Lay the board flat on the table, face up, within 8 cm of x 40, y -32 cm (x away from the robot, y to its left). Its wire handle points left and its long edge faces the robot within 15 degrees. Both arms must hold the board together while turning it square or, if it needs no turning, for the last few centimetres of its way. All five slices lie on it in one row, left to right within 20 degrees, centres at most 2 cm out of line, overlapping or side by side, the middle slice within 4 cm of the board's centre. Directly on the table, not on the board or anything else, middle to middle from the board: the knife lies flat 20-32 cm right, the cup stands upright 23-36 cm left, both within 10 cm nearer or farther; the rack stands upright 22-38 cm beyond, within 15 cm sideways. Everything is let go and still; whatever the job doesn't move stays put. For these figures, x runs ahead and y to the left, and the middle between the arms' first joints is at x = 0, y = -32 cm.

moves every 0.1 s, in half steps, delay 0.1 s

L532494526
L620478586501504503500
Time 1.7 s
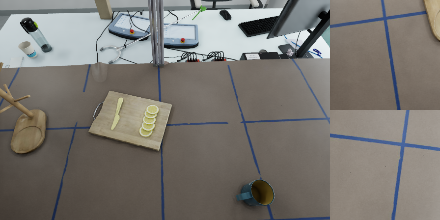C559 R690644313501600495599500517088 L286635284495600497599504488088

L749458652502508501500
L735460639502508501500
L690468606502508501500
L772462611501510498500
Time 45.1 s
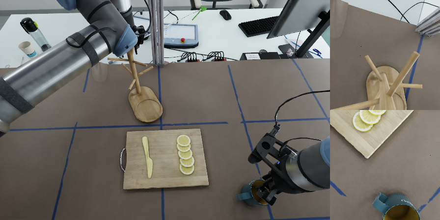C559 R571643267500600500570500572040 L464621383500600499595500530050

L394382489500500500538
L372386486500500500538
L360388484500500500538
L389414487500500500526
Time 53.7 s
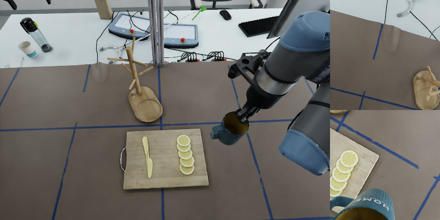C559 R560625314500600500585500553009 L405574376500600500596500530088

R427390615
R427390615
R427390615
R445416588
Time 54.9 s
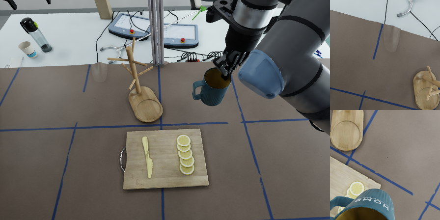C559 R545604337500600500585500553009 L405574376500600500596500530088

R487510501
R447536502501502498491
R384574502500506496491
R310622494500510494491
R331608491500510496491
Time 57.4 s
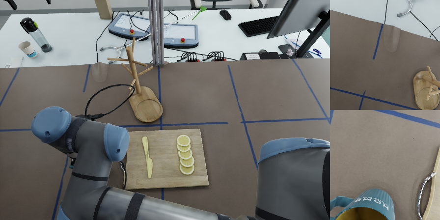C559 R440665289501600500596499529009 L405574376500600500596500530088

R495504491
R497502492
R498502495
hold
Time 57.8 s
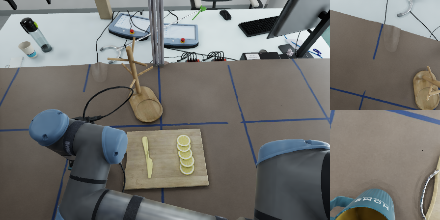C559 R439665288501600500596499529009 L405574376500600500596500530088

hold
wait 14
R500512500
R500524500
R500530500
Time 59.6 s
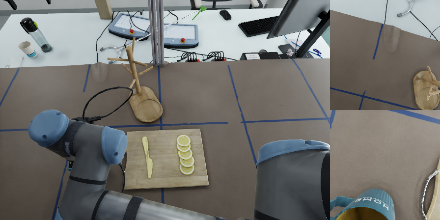C559 R439665288501600500596500529009 L405574376500600500596500530088

R500530500
R499528497
R497522497
R498518495
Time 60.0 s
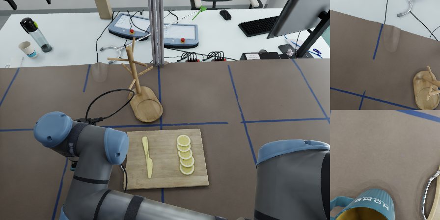C559 R439669288501600500596499529009 L405574376500600500596500530088

R498512495
R495508496
R495504496499500502521
R495502496500500500521
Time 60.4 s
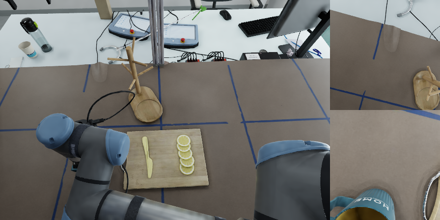C559 R439670288501600500596499529009 L405574376500600500596500530088

R496502494500500500521
R498502495500498500521
R496494494500498500513
R496486494
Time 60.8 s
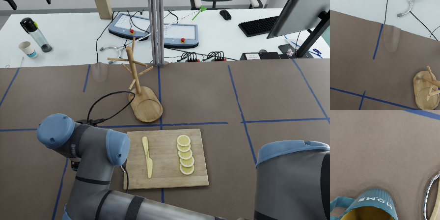C559 R439671288501600500596499529030 L405574376500600500596500530088

R497470497
R496454498
R513434505
R530416512
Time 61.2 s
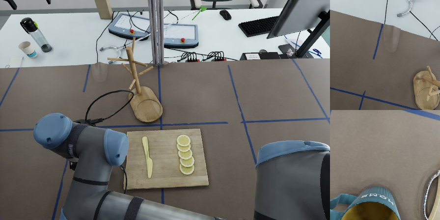C559 R439668288501600500596499530030 L405574376500600500596500530088

R553406524500500500515
R574406530500502500515
R563428526500502500515
R548450520500502500515
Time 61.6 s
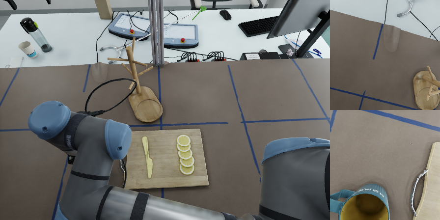C559 R443657290500600500595500530036 L405574376500600500596500530088

R530472512
R517486507
R511494505
R507498503
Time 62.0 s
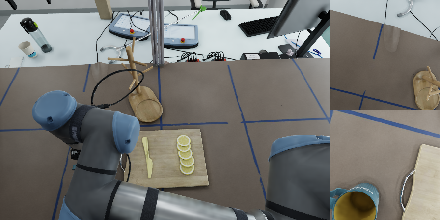C559 R447652291500600500596500529045 L405574376500600500596500530088

R506500502
R504502502
hold
hold
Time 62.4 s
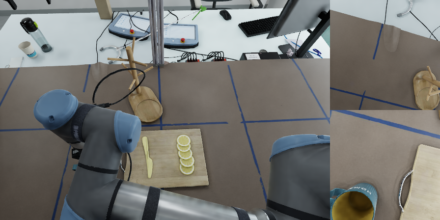C559 R448652291500600500596500529045 L405574376500600500596500530088

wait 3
R532540517500502500500
R613622551500508500500
R698694581500516500500
R684674573500514500500
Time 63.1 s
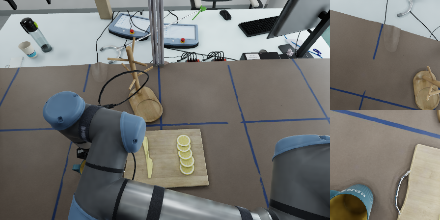C559 R453658294500600500596500528045 L405574376500600500596500530088

R644628555500512500500
R631606545500510500500
R588568527500506500500
R562546519
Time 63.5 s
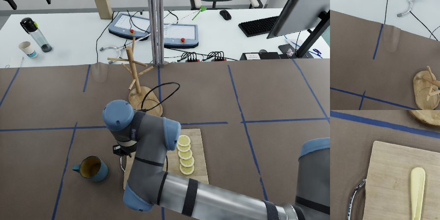C559 R472676301501600500597499523045 L405574376500600500596500530088

R535524510
R517510505
R507504503
hold
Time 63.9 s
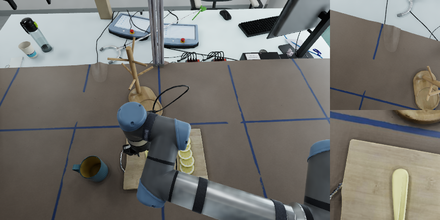C559 R478681303501600500598499522045 L405574376500600500596500530088

hold
R496498500
R496496498
R496498498
R496498498
R496498498
R496498498
hold
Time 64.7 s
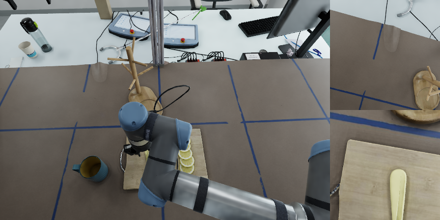C559 R479681303501600500598500521045 L405574376500600500596500530088

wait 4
R502502501
R503504503
R503504503
R504504506
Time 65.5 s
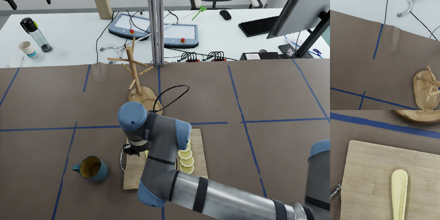C559 R478681303501600500598500521045 L405574376500600500596500530088

R504504506
R504502506
R505502509500498500500
R505502509
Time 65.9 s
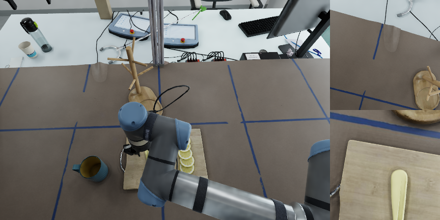C559 R478681303501600500598499522045 L405574376500600500596500530088

R507502509
R506502511
R506502511
R506504511500498500500
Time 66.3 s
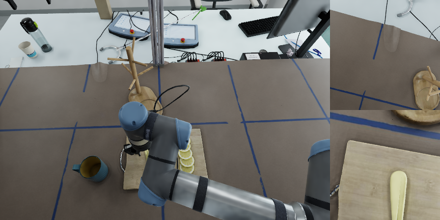C559 R479682304501600500597499522045 L405574376500600500596500530088

R507504509
R507504509
R505504509
R505504509
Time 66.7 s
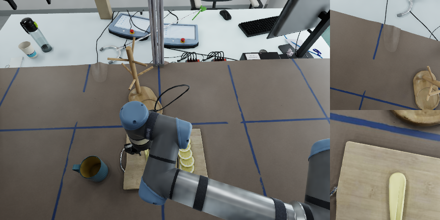C559 R479682305501600500597499523045 L405574376500600500596500530088

R505506509
R506506507
R504506506
R504506506
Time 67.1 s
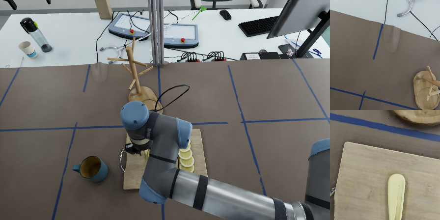C559 R479683305501600500597499523045 L405574376500600500596500530088

R504506506
R502506505
R503504503
R503504503
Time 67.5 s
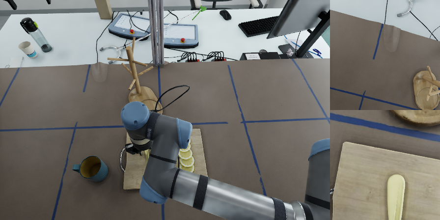C559 R480684305501600500597499523045 L405574376500600500596500530088

R503502503
R501502503
R501504503
R503504503
R501504503
R501504503
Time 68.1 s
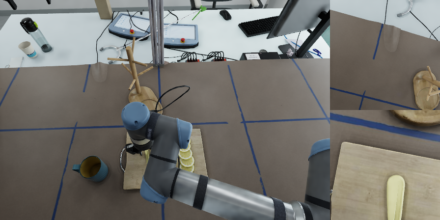C559 R480684305501600500597499523045 L405574376500600500596500530088

hold
hold
R499502502
R499502502
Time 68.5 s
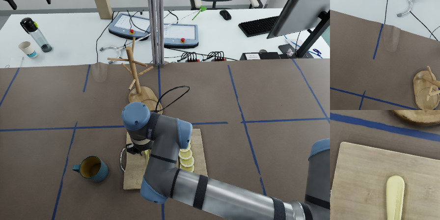C559 R480685305501600500597499523045 L405574376500600500596500530088

R500502500
R500502500
R500502500
hold
R500504500
hold
R500504500
hold
R500500500
hold
R502498501
R503496499
R503496499
R505494498
R505494498
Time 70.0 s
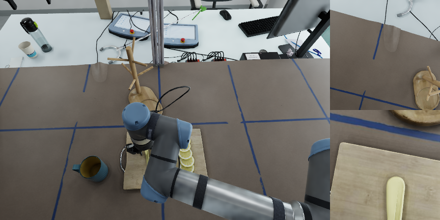C559 R480685306501600500597500523045 L405574376500600500596500530088

R504496500
R506500500
R504500500
R504500500
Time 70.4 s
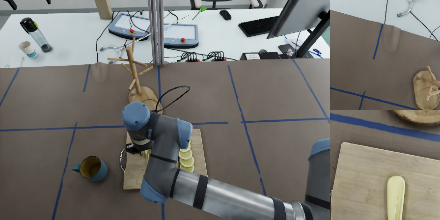C559 R480684305500600500597500523045 L405574376500600500596500530088

R506498500
R506494500
R506494500500500500460
R504494502500500500460
R504496502500500500460
hold
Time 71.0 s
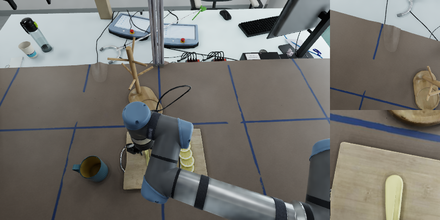C559 R480684305501600500597500523038 L405574376500600500596500530088

R502500501500500500469
R502500501500500500484
R500496500500500500484
R500490500500500500484
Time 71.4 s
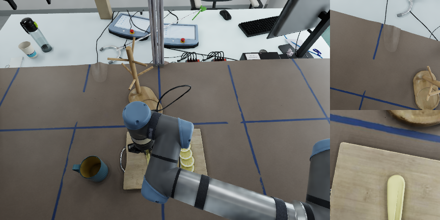C559 R481684305501600500597500523016 L405574376500600500596500530088

R503476499
R506464500
R525446502
R542432502
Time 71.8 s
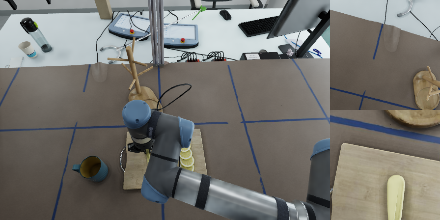C559 R481681305501600500597500523016 L405574376500600500596500530088

R566416501
R584406502
R594398502
R601394502
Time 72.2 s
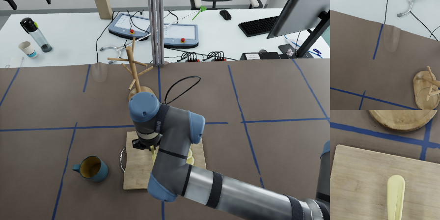C559 R488672306501600500597500523016 L405574376500600500596500530088

R605392502
R608392501
R582418501
R556444499
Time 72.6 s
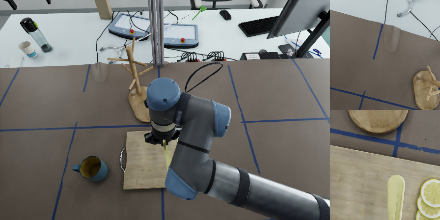C559 R500659306501600500597500523016 L405574376500600500596500530088

R532468500
R515484500
R506492500
R503496499
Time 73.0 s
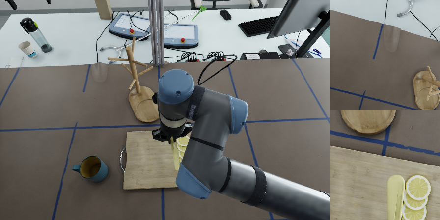C559 R505654306501600500597500523016 L405574376500600500596500530088

hold
hold
hold
R520518504500502500490
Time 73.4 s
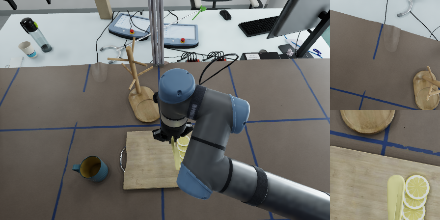C559 R506653306501600500597500523016 L405574376500600500596500530088

R577560512500508500490
R657610519500516500490
R738650521500526500490
R709626516500522500490
R745630507500526500490
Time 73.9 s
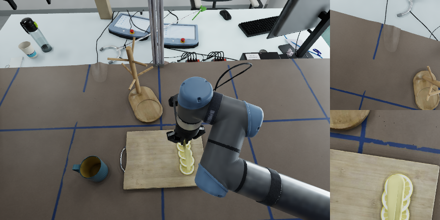C559 R521664308501600500598499518016 L405574376500600500596500530088

R681590501502518501490
R692586494501518503490
R666568490501516503490
R622548492499512502490
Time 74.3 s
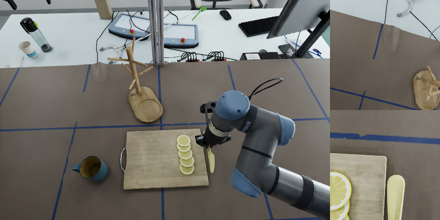C559 R546678309501600500600499509016 L405574376500600500596500530088

R580530494500508500490
R545516497
R520506498
R509502499
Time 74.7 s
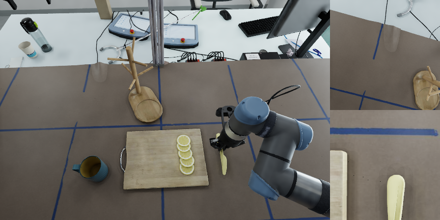C559 R558682308500600500600500505016 L405574376500600500596500530088

hold
hold
hold
hold
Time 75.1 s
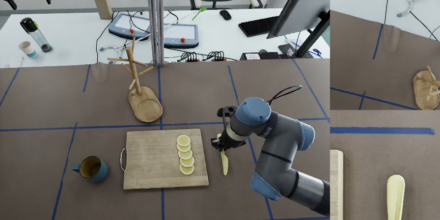C559 R559682308500600500600500505016 L405574376500600500596500530088

R497512501
R497524501
R498530499
R498530499
R497528497
R497524497
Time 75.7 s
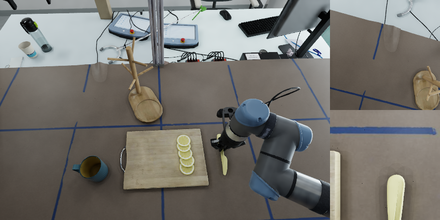C559 R559685308500600500600500504016 L405574376500600500596500530088

R497520497
R497516497
R497510497
R497506497500500500520
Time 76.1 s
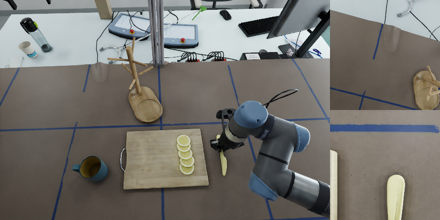C559 R559687308500600500600500504016 L405574376500600500596500530088

R497504497500500500520
R497504497500500500520
R497502497500500500520
R499494497500500500513
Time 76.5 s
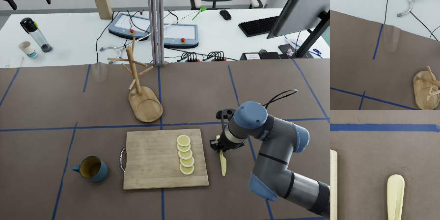C559 R559687308500600500600500504022 L405574376500600500596500530088

R498484499
R488466502
R479450504
R448434511500500500540
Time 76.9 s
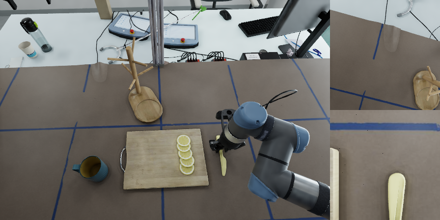C559 R559686307500600500600500504036 L405574376500600500596500530088

R417420518500500500540
R390412522500500500540
R371404525499500502540
R361400528499500502528
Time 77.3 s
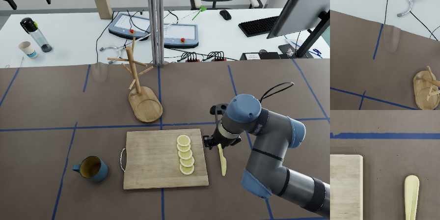C559 R550678309501600500600499504057 L405574376500600500596500530088

R354398529499500502513
R389422524
R426446517
R459468511
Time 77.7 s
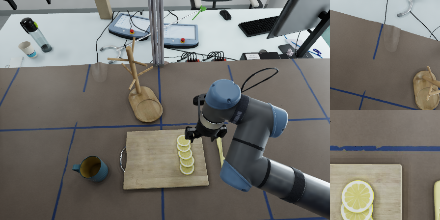C559 R534667312500600500600500505077 L405574376500600500596500530088

R482482508
R493490506
R498494504
R501496503
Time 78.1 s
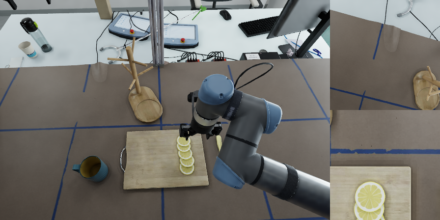C559 R530665312500600500600500504077 L405574376500600500596500530088

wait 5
R495510502
R487520505500502500500
R482530508500504500500
R477538510501506498500
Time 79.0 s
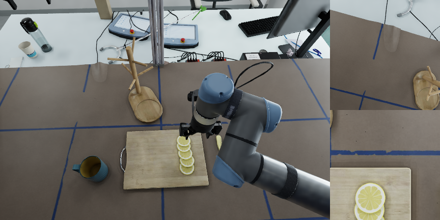C559 R530665313500600500600500504077 L405574376500600500596500530088

R474538506500506500500
R474540506500508500500
R473542508500508500500
R473542508500508500500
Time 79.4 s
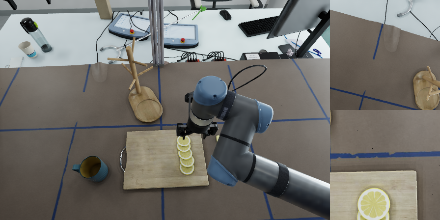C559 R527669315500600500600500501077 L405574376500600500596500530088

R473544508500508500500
R473542508500506500500
R473542508500506500500
R473542508500506500500
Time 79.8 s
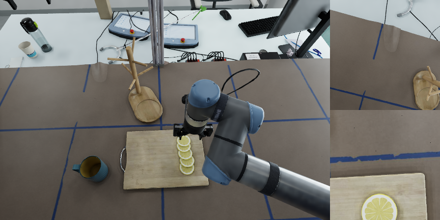C559 R524674316500600500600500498077 L405574376500600500596500530088

R473542508500508500500
R471542508500508500500
R473540508500508500500
R479538504
